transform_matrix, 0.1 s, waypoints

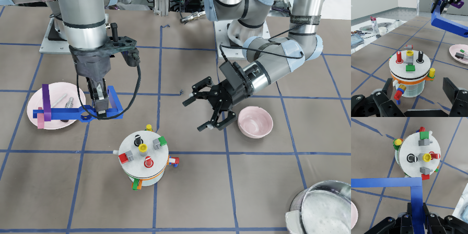R 560 -133 275, 34 -1 -94, 87 37 31, 19. L 530 92 205, 39 -82 -41, -90 -44 2, 82. Camera 876 14 801, -50 5 -86, 1 100 5
right matrix: -0.349 0.873 0.341 0.560 0.928 0.373 -0.006 -0.133 -0.132 0.314 -0.940 0.275; gripper: 0.019
left matrix: 0.196 -0.899 0.393 0.530 -0.361 -0.438 -0.823 0.092 0.912 0.020 -0.410 0.205; gripper: 0.082

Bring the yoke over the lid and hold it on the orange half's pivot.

right matrix: -0.270 0.862 0.429 0.549 0.953 0.304 -0.012 -0.109 -0.141 0.405 -0.903 0.262; gripper: 0.000
left matrix: 0.198 -0.900 0.387 0.530 -0.363 -0.434 -0.824 0.091 0.911 0.023 -0.413 0.205; gripper: 0.081
